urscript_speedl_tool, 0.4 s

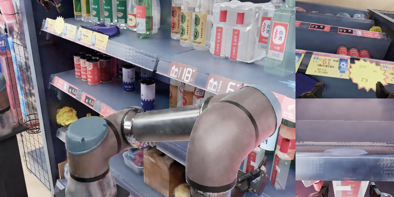R 303 510 770, 57 -66 49, -65 -1 76, 70. L -416 217 1475, 35 87 36, -75 3 67, 88. Camera 947, 0 40 92, 100 0 0

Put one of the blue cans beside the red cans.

speedl(in_tool([-0.191, 0.002, -0.053, 0.00, 0.34, 0.00]), a=5) # right
rq_move(0) # right
speedl(in_tool([0.000, 0.000, 0.000, 0.00, 0.00, 0.00]), a=5) # left
rq_move(0) # left
